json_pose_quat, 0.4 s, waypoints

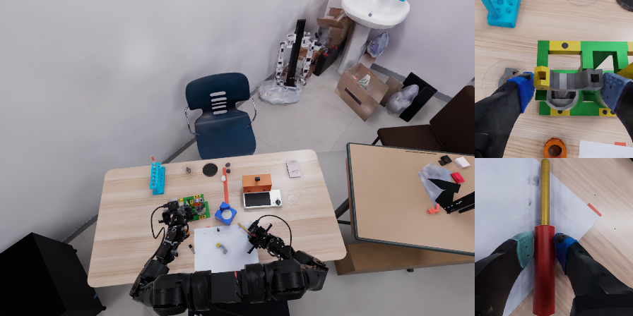R 239 -102 15, 48 45 -75, 68 -73 0, 18. L 367 214 137, 78 8 -62, 11 -99 1, 58. Camera -42 -37 1251, 50 -3 -87, -11 -99 -2
{"right": {"position": [0.239, -0.102, 0.015], "rotation": [0.129, -0.870, -0.344, -0.328], "gripper": 0.018}, "left": {"position": [0.367, 0.214, 0.137], "rotation": [0.019, -0.900, -0.049, -0.433], "gripper": 0.058}}

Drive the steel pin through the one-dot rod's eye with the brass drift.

{"right": {"position": [0.240, -0.102, 0.015], "rotation": [0.130, -0.870, -0.344, -0.329], "gripper": 0.000}, "left": {"position": [0.369, 0.216, 0.141], "rotation": [0.023, -0.897, -0.048, -0.439], "gripper": 0.017}}
